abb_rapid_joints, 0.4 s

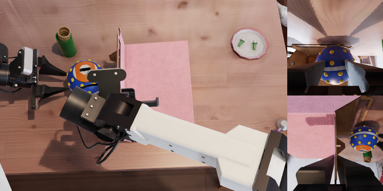R joints 63 122 109 -62 39 57, 299 66 174, 65 -8 -76, 1 100 -9, 3. L joints 11 130 87 -61 62 108, 396 225 53, 5 -89 -45, 100 6 0, 42. Camera -2 29 885, 39 -2 -92, -4 -100 0
T_ROB_R: MoveAbsJ [63.4,121.8,108.9,-62.3,38.6,57.1], vmax, fine, tool0;
T_ROB_R: g_MoveTo 2.8;
T_ROB_L: MoveAbsJ [10.5,130.4,87.2,-60.9,62.1,107.8], vmax, fine, tool0;
T_ROB_L: g_MoveTo 41.5;

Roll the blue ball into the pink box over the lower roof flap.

T_ROB_R: MoveAbsJ [63.6,121.9,109.5,-60.9,37.1,56.6], vmax, fine, tool0;
T_ROB_R: g_MoveTo 0.0;
T_ROB_L: MoveAbsJ [3.4,128.0,81.9,-47.5,62.4,95.2], vmax, fine, tool0;
T_ROB_L: g_MoveTo 41.6;
